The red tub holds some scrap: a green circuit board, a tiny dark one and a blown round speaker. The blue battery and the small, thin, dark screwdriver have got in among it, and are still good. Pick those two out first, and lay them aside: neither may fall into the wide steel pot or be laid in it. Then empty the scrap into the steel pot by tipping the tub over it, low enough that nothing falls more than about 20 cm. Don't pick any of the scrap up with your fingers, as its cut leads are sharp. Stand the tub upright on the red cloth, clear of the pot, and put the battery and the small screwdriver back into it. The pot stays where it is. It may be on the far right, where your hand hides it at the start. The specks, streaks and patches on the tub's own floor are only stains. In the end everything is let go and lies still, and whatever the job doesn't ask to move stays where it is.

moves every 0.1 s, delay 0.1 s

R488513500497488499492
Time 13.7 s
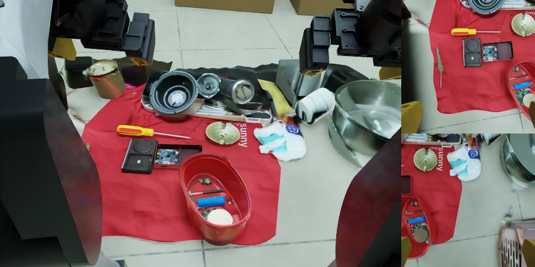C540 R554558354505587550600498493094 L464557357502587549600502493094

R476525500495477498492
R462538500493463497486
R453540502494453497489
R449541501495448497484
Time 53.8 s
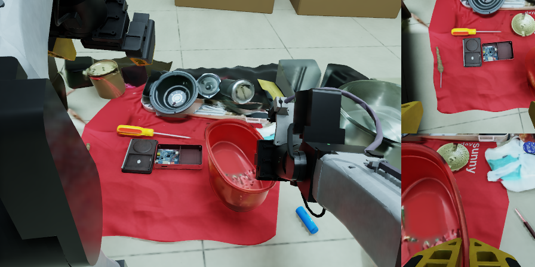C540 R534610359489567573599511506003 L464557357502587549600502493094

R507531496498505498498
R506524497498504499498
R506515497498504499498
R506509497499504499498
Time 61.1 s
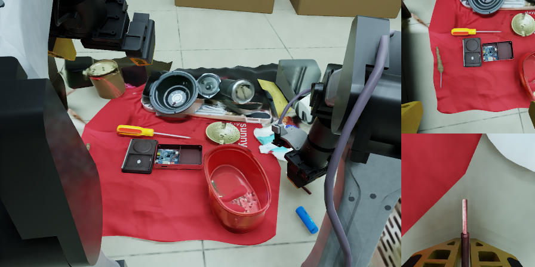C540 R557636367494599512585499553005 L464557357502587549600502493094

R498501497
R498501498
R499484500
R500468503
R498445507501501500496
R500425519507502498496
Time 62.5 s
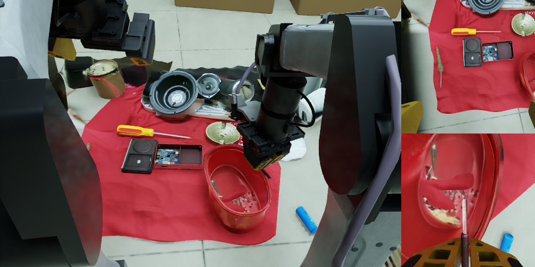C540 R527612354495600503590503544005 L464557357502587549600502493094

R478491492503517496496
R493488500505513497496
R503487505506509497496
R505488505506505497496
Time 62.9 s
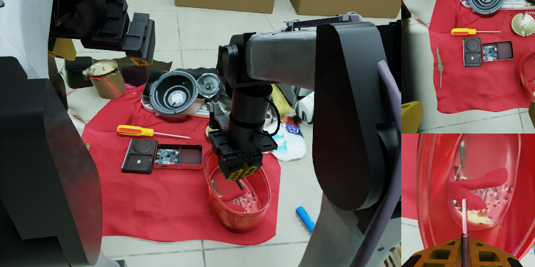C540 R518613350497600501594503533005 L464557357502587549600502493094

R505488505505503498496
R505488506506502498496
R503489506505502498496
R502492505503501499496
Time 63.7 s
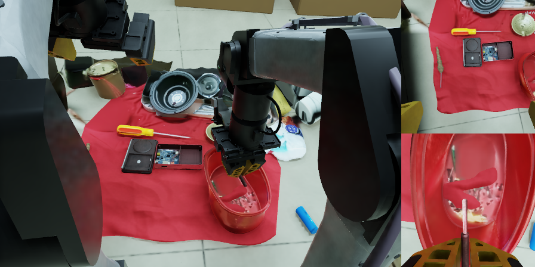C540 R519611351499600505596499529005 L464557357502587549600502493094

R499499501
hold
hold
R500513500500501500496
R500526499500503500496
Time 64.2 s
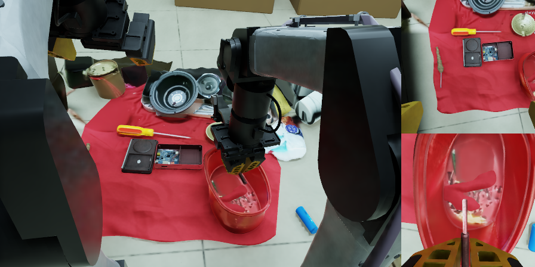C540 R519610351499600506596499529005 L464557357502587549600502493094

R501541496
R502551490496502499496
R503551489494501498496
R503549487493501498496
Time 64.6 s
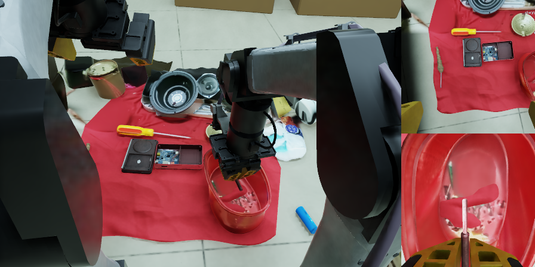C540 R519619354498599511596499527005 L464557357502587549600502493094

R503542488494501498496
R504537488495501499496
R504527488495501499496
R503520488494500498496
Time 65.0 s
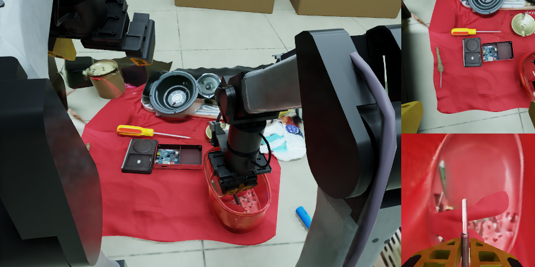C540 R519628353498599510596499527005 L464557357502587549600502493094

R502515489495500499496
R503514490495500499496
R503514490496500499496
R502514490496500499496
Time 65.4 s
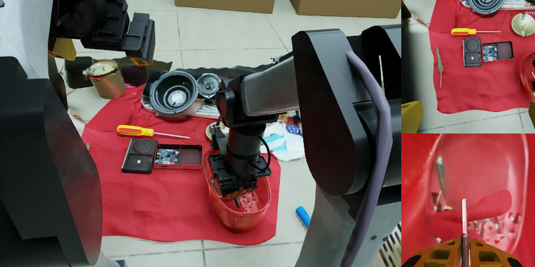C540 R519630353499600509596499527005 L464557357502587549600502493094

R502512491496500499514
R501507495497500499510
R501503498499500500506
hold
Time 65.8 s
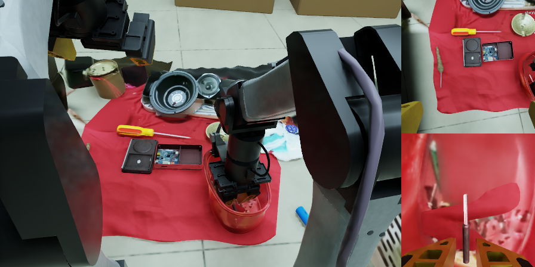C540 R519633351499600505596499527015 L464557357502587549600502493094

hold
hold
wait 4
R499483503
R498467506
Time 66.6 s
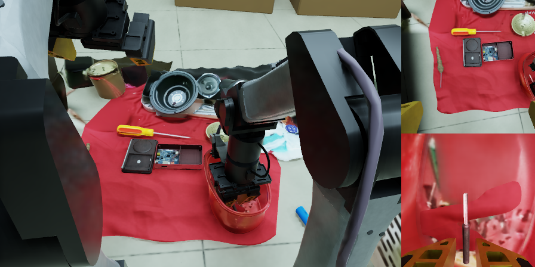C540 R519633350500600505596499527015 L464557357502587549600502493094

R497445510
R496429516507500502500
R508430514509500502500
R522439508508499502500
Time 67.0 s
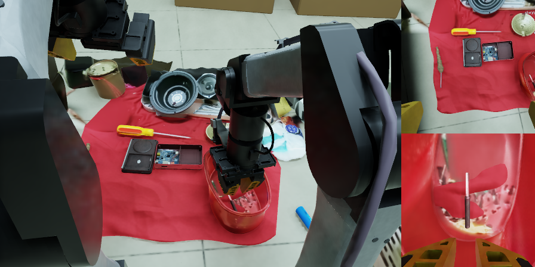C540 R520619349501600500596499527015 L464557357502587549600502493094

R542465497506497501511
R553485491505494501511
R558498485503491501513
R559506482501489501508
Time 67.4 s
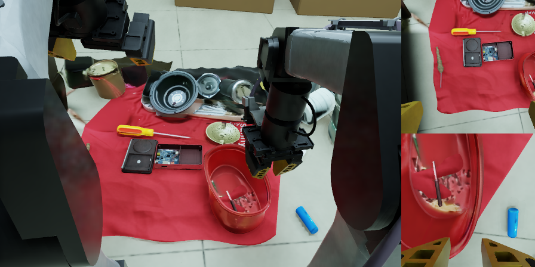C540 R535610348501600504597498523027 L464557357502587549600502493094

R551506486502488501509
R544504489503487501506
R524499494503488501500
R508496498503490501500
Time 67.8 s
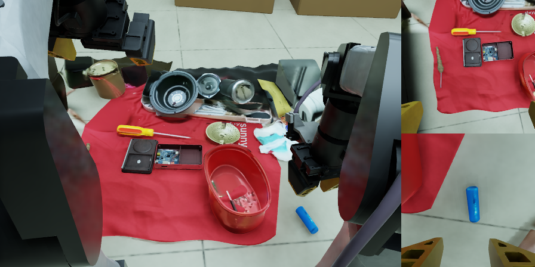C540 R554613343500600503596499527037 L464557357502587549600502493094

R498495501503492502500
R497495502502495502500
R498495502502497502500
R498495502502498502500
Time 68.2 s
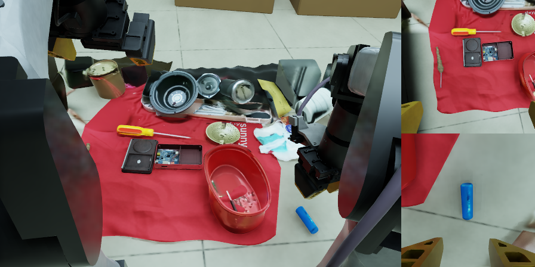C540 R555614343500600503594499533037 L464557357502587549600502493094

R498496501
R499496501
R499496501
R500497501
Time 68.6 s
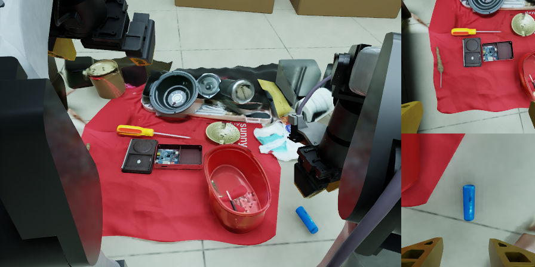C540 R555613343498600505594500534037 L464557357502587549600502493094

R500498501
R501498501
R501498502
R501498502
R501498502
R501498501
R500499501
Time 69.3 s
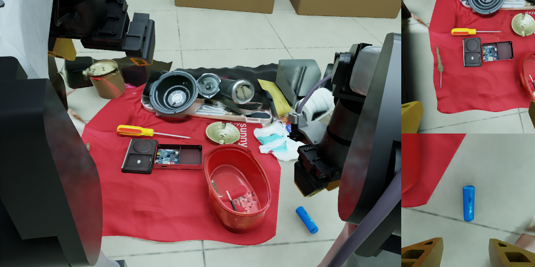C540 R555613343498600505594500534037 L464557357502587549600502493094

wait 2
R500515499
R499530498500499499500
R498546494
R496555488495499501500
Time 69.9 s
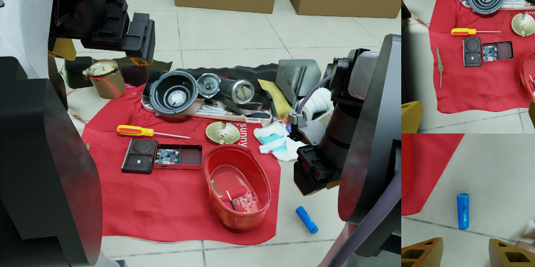C540 R555616345500599510594497534037 L464557357502587549600502493094

R496551488494499501500
R495546486493499502500
R496537487494499501500
R496533487494499501500
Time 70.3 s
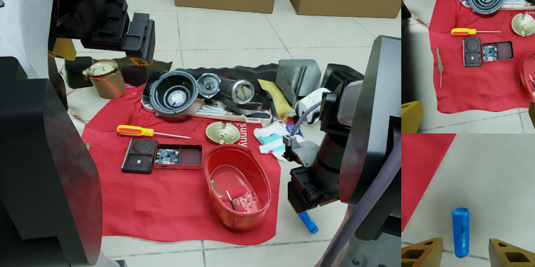C540 R555628345500599511594497534038 L464557357502587549600502493094

R496526487494499501500
R496520487494499501500
R496516488495499501500
R497515489495499501500
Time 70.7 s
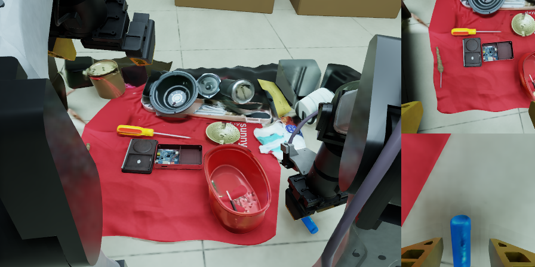C540 R555632345499600510594497534038 L464557357502587549600502493094

R497514488495499501500
R497511490495499501500
R499506495
R500503498
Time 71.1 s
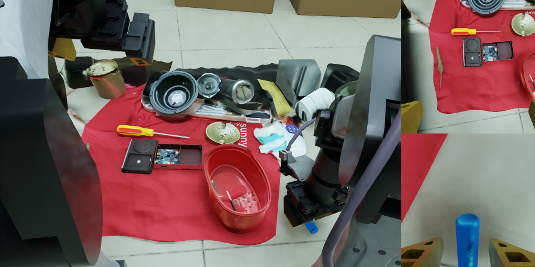C540 R554635343498600506594500535038 L464557357502587549600502493094

hold
hold
hold
hold
R500500500500500500463
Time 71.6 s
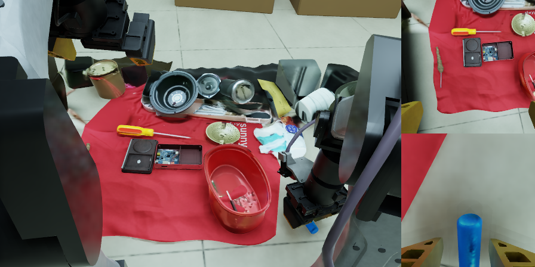C540 R554635342498600505594500535038 L464557357502587549600502493094

R500500500500500500463
R500500500500500500485
R500500500500500500485
R500500500500500500485
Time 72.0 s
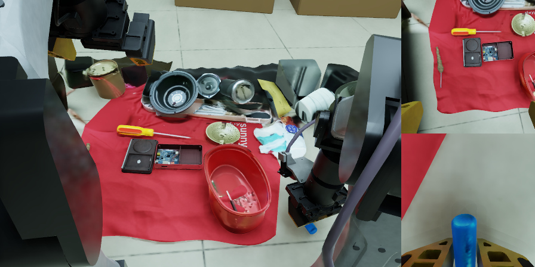C540 R554635342498600505594500535017 L464557357502587549600502493094

R501482503
R502463506
R498440513503495499490
R496424524509490498490
R479428530511473499490
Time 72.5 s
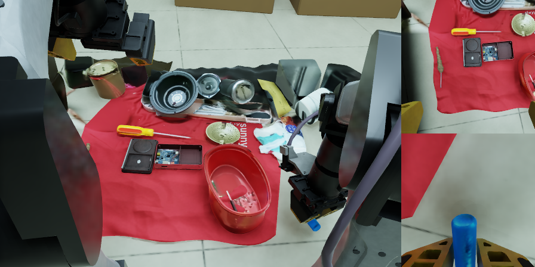C540 R553626340496600498593504537017 L464557357502587549600502493094

R463440533510458501490
R449463530507445503490
R444479527506440505490
R441493526504437506490
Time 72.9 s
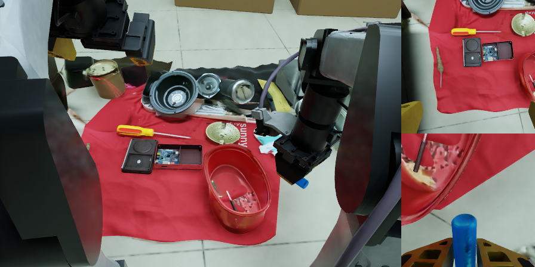C540 R542610349496600503569501573017 L464557357502587549600502493094

R440498526503435506490
R443497527503438507490
R447497526503441507490
R465494518503459506490
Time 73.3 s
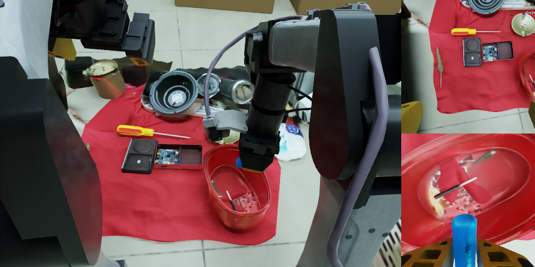C540 R523612356490600498510503599017 L464557357502587549600502493094

R481492510503476505490
R491490504503489503490
R494490504502495503490
R495490504502498503490
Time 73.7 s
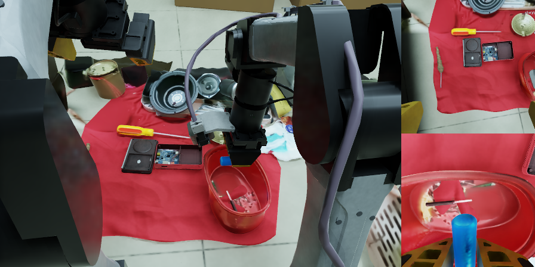C540 R518613359489599496484502599017 L464557357502587549600502493094

R495490504502499503490
R495492503
R496495502
R498496501
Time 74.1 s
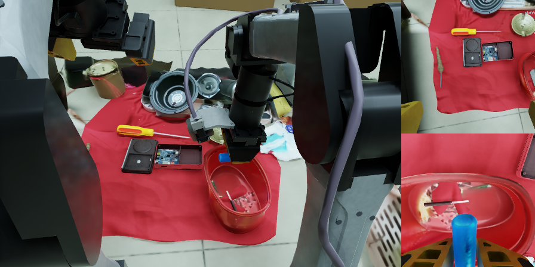C540 R517611360487599497482501598017 L464557357502587549600502493094

R499497500
R499499500
hold
R498509505507503497490
R496520510514506494490
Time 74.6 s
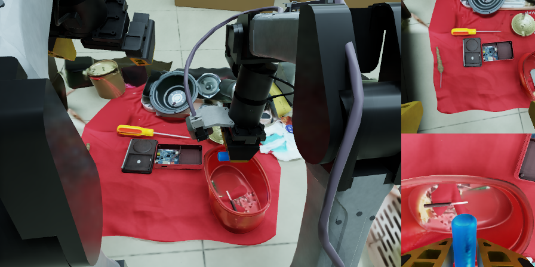C540 R516611360486599498482499598017 L464557357502587549600502493094

R499535503510506493490
R506543493502506494490
R510544492498506495490
R509544492497505496490
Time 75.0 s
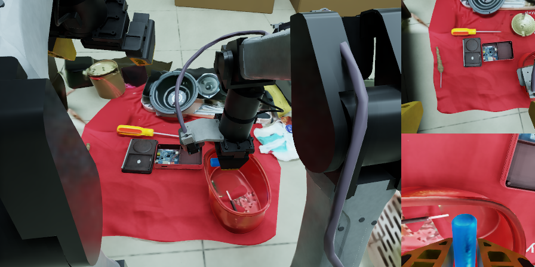C540 R514620364488599511484487598017 L464557357502587549600502493094

R508542492496504496490
R508539490495503496490
R508527491496503496490
R508519491497503496490
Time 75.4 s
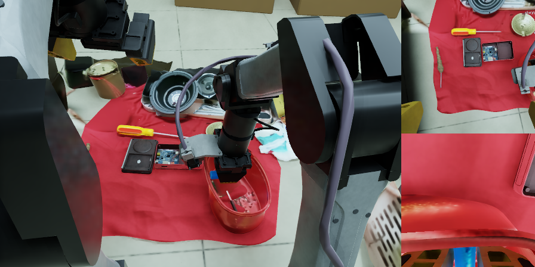C540 R514629364488599511485487598017 L464557357502587549600502493094

R508514492497503496490
R507513493497503496490
R507513493497503497490
R507513493497503497490
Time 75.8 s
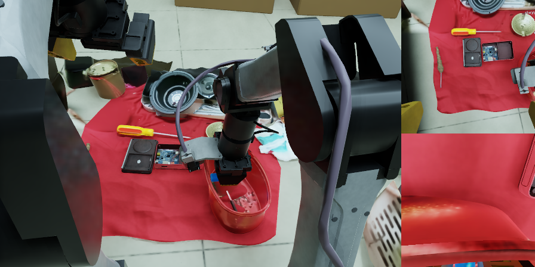C540 R514630363489599511485488598017 L464557357502587549600502493094

R506511494497502497514
R504507496498502498511
R503503499500501499508
R502501499
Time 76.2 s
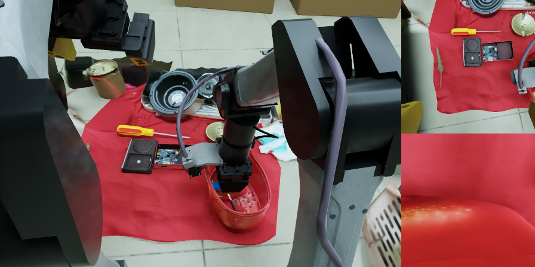C540 R516633362492599509487490599027 L464557357502587549600502493094

hold
hold
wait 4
R498482503
R498466506
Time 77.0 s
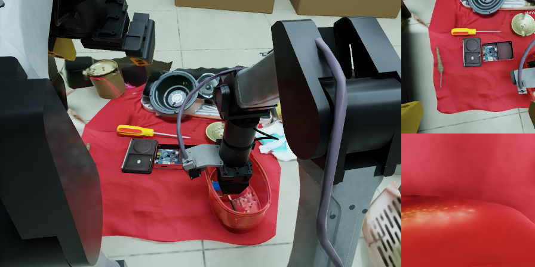C540 R516633361492599508487491599027 L464557357502587549600502493094

R497443510
R496426517507500502500
R497418517508502503500
R499418515507503504500
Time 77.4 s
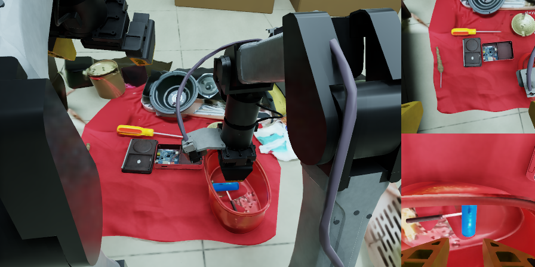C540 R516619360493600503487497599027 L464557357502587549600502493094

R506431513505509509507
R512441512503514514507
R516450509501518517510
R514454507500518519507
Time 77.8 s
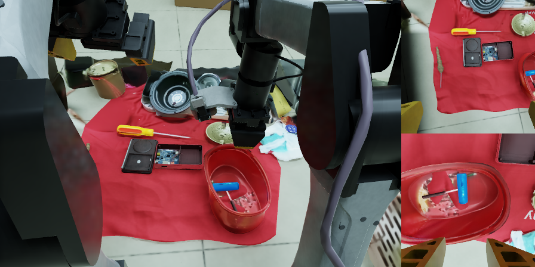C540 R520600363488599504497496600035 L464557357502587549600502493094

R511458504499518520509
R511460503499518520506
R504471504500512515500
R497482505501506510500
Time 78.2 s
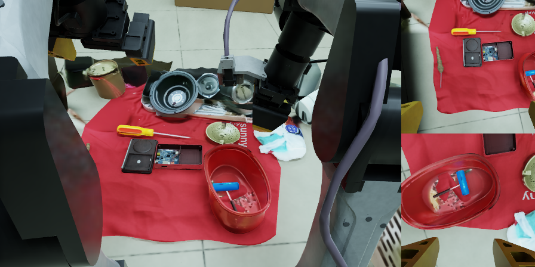C540 R527589363474596505517500599044 L464557357502587549600502493094

R493490504501502507500
R495493503500501505500
R496494503500501504500
R497494504501501504500
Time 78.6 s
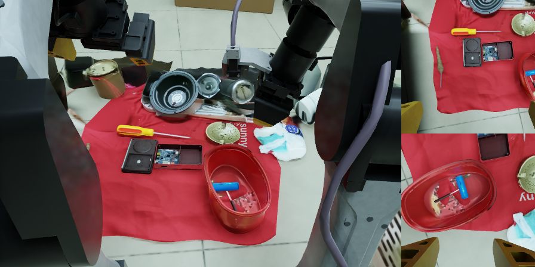C540 R526587364469595506520500598045 L464557357502587549600502493094

R498495503501501503500
R499497502
hold
hold
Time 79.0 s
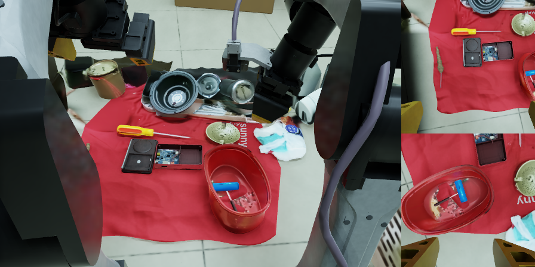C540 R525585364467594507520500598045 L464557357502587549600502493094

hold
hold
hold
hold
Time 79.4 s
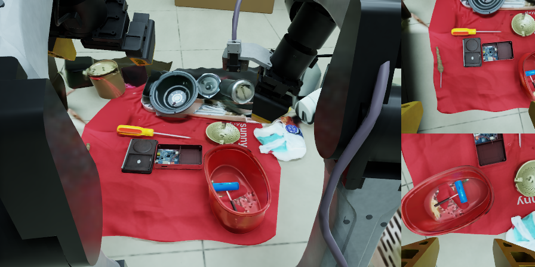C540 R525585364466594507521500598045 L464557357502587549600502493094

hold
hold
hold
hold
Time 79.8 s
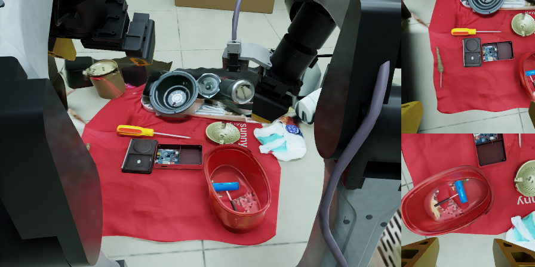C540 R525585364466594507521500598045 L464557357502587549600502493094

hold
hold
hold
hold
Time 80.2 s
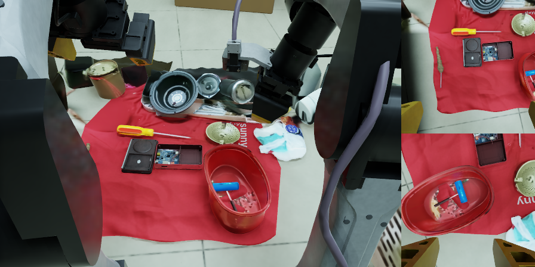C540 R525585364466594507521500598045 L464557357502587549600502493094

done
